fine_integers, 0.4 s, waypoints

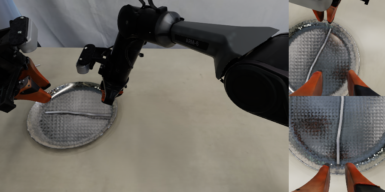R 355 94 94, 0 38 -93, 100 -5 -2, 20. L 281 206 183, 24 -44 -86, -94 -33 -10, 27. Camera -18 -4 470, 71 -1 -71, 0 -100 1
35470,9394,9354,-20590,-19485,-3857,1995,28109,20607,18304,22881,-16759,6981,2711

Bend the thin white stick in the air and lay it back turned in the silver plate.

done
